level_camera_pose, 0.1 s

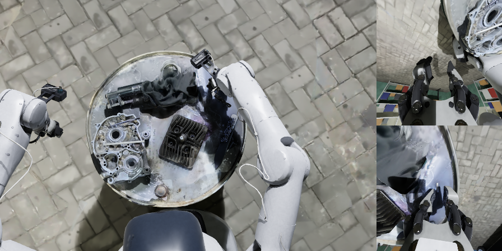R 91 1299 398, -22 94 26, 77 0 64, 20. L -429 1140 182, -3 100 -8, 94 0 -35, 34. Camera 1331, 0 98 17, 100 0 0
R523825349478594526577500564020 L393785295497600492594500465034

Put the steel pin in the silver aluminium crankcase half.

R523827349479594526577500564020
